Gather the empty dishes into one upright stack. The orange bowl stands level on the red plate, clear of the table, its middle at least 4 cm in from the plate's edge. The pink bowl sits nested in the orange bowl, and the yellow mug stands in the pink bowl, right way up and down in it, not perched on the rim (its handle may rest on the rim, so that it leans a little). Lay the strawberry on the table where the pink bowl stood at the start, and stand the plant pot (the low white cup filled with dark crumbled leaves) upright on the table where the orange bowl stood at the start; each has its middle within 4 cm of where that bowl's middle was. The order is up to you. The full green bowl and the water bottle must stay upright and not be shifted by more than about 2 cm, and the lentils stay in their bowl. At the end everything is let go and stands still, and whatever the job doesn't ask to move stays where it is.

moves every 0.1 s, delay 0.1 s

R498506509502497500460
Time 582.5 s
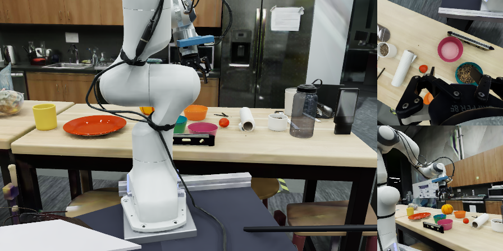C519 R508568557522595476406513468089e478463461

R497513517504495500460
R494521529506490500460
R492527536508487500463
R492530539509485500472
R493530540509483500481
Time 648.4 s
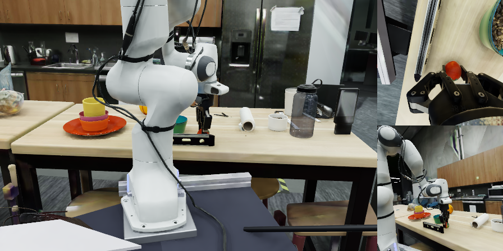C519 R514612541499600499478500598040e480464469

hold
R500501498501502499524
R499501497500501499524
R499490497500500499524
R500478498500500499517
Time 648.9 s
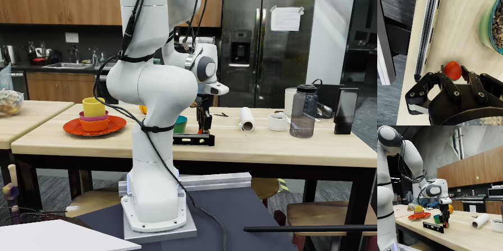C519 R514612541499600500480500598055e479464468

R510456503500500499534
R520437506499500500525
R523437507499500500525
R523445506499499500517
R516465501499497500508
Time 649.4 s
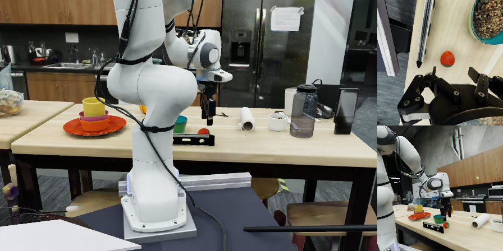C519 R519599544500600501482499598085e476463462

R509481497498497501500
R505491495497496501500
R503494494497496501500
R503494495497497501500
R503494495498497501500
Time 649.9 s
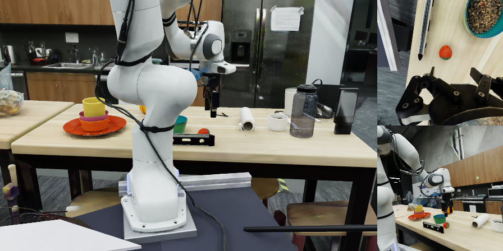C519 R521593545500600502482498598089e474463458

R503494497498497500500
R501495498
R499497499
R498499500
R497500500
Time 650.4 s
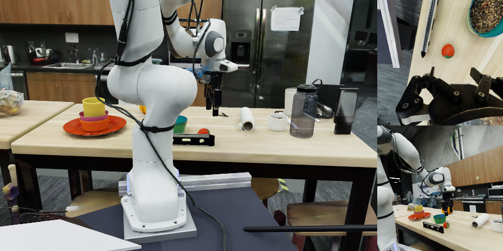C519 R522592544500600500480501598089e474463458

R498500500
hold
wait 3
R502500502500502500500e501500502
R510498509500505500500e506500509
R523495520500511500500e513501520
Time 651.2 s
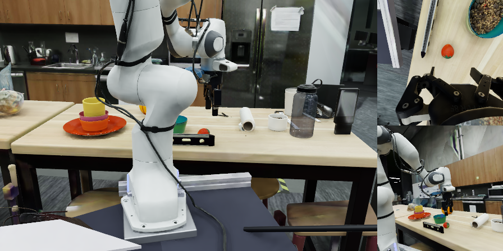C519 R522592544500600500479500598089e474463458

R538493533500517501500e522503534
R554494545500523501500e532507549
R570499552499528501500e543512561
R582505555498532502500e552518569
R590511555497534502500e560525573
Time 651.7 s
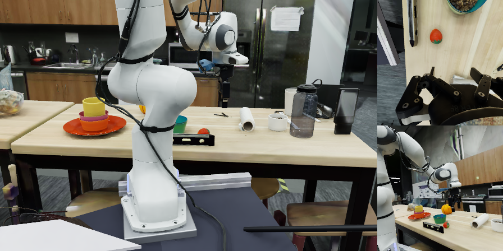C519 R536586554501600503501497600089e480464465

R595517553497535502500e564532572
R596522549497535502500e566538567
R591526543498533502500e565543560
R584528537499531502500e561544551
R573528530499527502500e554543542
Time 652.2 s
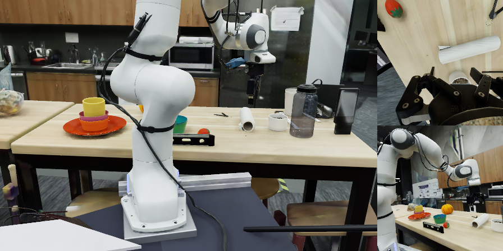C519 R569587567502600501541498591089e498472484

R558526524499522502500e546539533
R541522519499516502500e535531524
R524517515500510502500e524522516
R511513512500506502500
R504510510500504502500
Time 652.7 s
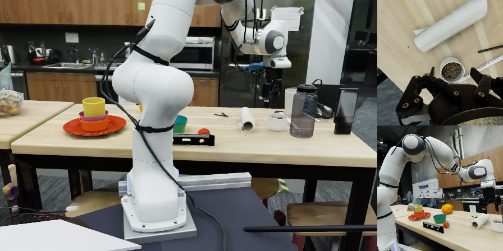C519 R587592572502600500559499580089e509481493

R502510508500503502500
R501510507500503502500
R501511507500503502500
R501511506500502502500
R502508504
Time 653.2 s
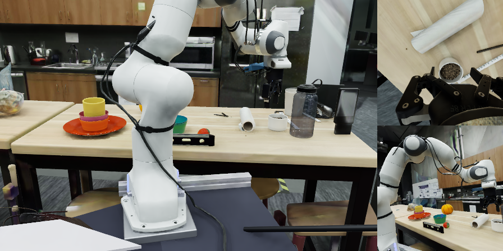C519 R587593573501600500561500579089e511482493

R502504502
hold
R500498500
R499497499
R498498499
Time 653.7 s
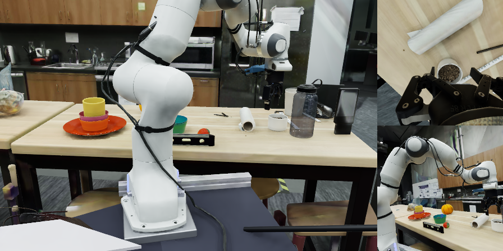C519 R588595574500600500562501579089e512484494

R498499498
R498499498
R498499498
R498499498
R498499498
R498499498
R498499498
R498499498
R498499498
R499499498
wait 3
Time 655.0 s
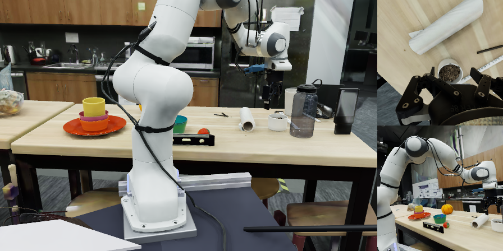C519 R588594574500600500562501579089e512484494

hold
hold
R504515499
R507530497
R510541496
R517543495
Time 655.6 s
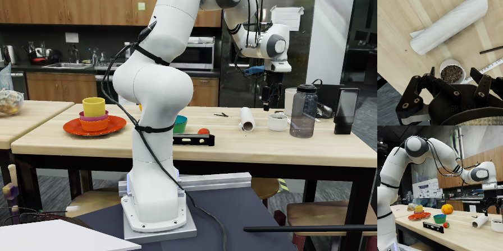C519 R587598572499600498562502578089e513484494

R523540493
R525529493
R523524492
R519517496
R514512501
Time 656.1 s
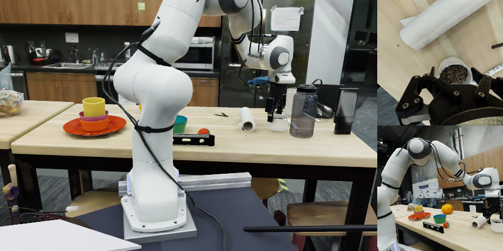C519 R592608568499600498563502578089e516487496

R511508505
R510506507502498499500
R510506507502498499500
R510506507502498499500
R509505506502499499460
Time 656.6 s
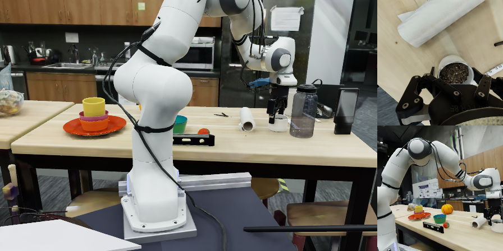C519 R593608568499600499562502578089e517488496

R507503505501499499460
R504501503501500500460
R502500502501500500460
R500489501501500500460
R500479501501500500460
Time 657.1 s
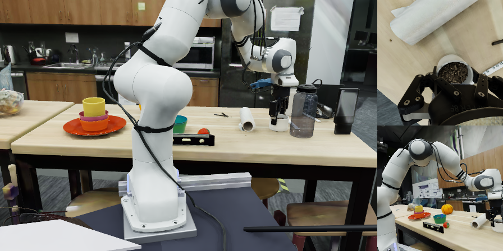C519 R595609569500600499562500579080e518489496

R490458506
R479438509
R476444506
R477456502
R482474498499502502490
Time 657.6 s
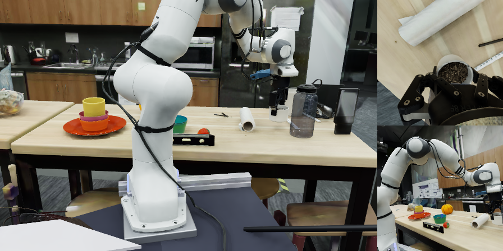C519 R593596573502600501560498580080e515486495

R485488494498503503490
R486493494498503503490
R487493494498503502490
R489493496499503502490
R491492498
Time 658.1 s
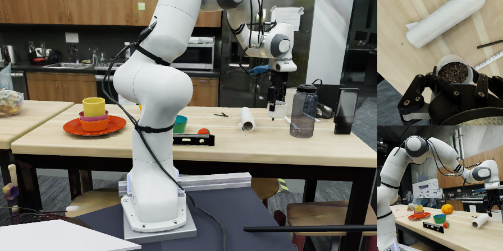C519 R592595572501600500561500579080e513484494

R493494498
R496496499
R498499500
hold
R501502501
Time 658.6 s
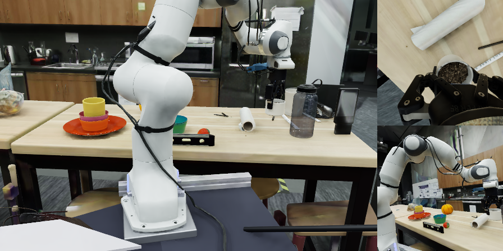C519 R589593571500600499562501578080e512482493

R502502501
R502501501
R502501501
R502501501
R502501501
R502501501
R502501501
R502501501
R502501501
R502501501
R502501501
R502501501
R489496507
R476491513
R467487517
R458486519
R452487516
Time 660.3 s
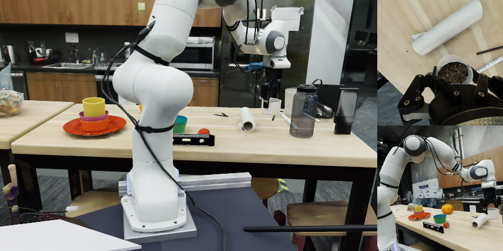C519 R584592576499600500561500579080e510482493

R450490512
R449493510
R450495510
R452496510
R452496511
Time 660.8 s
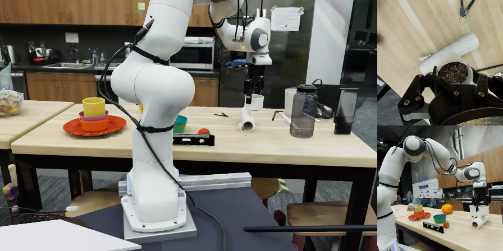C519 R566590584498600500561502579080e504479494

R453497511
R455497512500501497490
R455497512500501497490
R456497512500501496490
R457498512500501496490
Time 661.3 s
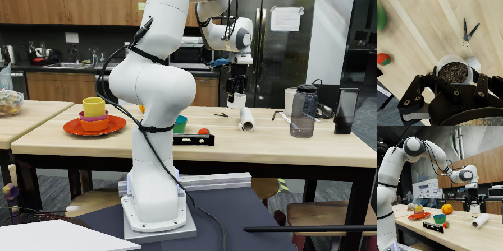C519 R550591591496600500562503579080e500478495

R458498512500500496490
R458498512500500496490
R459498512501500496490
R459500512501501496490
R458501513501501496490
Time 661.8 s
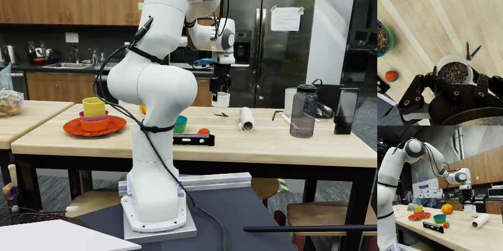C519 R533592598496600500561503579080e495478497

R459502512500501496490
R460507513500500496490
R461511515500500496490
R463516516501500496490
R469526515501501497490
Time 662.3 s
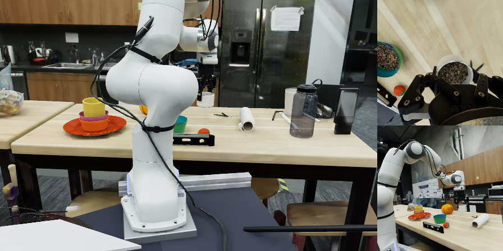C519 R517593604497600499561502579080e492478500

R474535514501501497490
R482533511501501497490
R491532507501500497490
R497529505
R501522503501500497490
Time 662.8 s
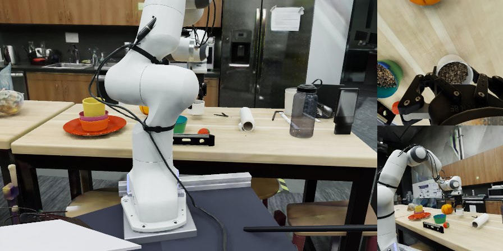C519 R508605608497600499562502579080e491482505

R502517502501500497490
R502510502501500497490
R502504502501500497490
R502502502501500497490
R502502502501500497490
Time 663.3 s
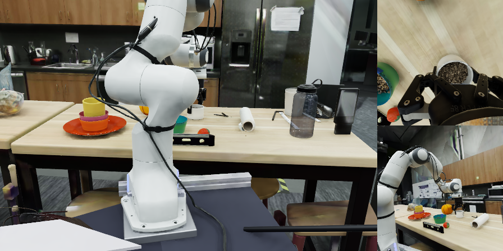C519 R507609608497600499562502579080e492484507

R502502502501500497490
R502502502501500497490
R501502501500500498514
R500501500500500498510
R499490500500500499510
R499480499500500500505
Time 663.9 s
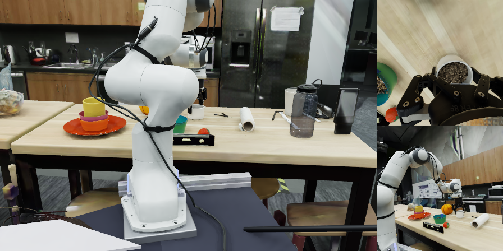C519 R508609609500600500562500579089e491484507

R500456498
R500434497
R498420493
R497414492
R495438490498500502500
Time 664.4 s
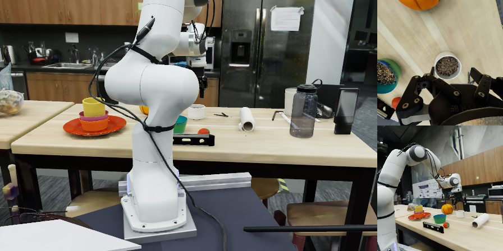C519 R510590611503600502562497579089e489480502

R494464490497500503500
R493487490497500504500
R494499491497500505500
R494501492497500505500
R494501492497500505500
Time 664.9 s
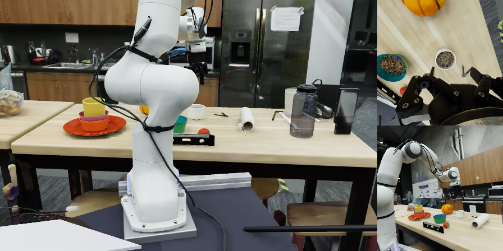C519 R509581610503600502562497578089e487476497

R496501494498499504500
R498500497499499502500
hold
hold
hold
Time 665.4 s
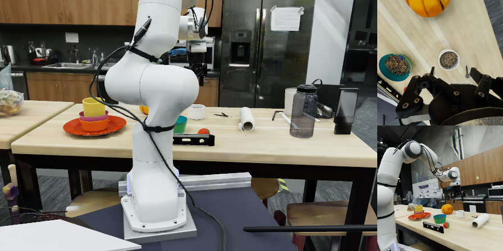C519 R508581608500600500562500578089e487476497

hold
hold
hold
hold
hold
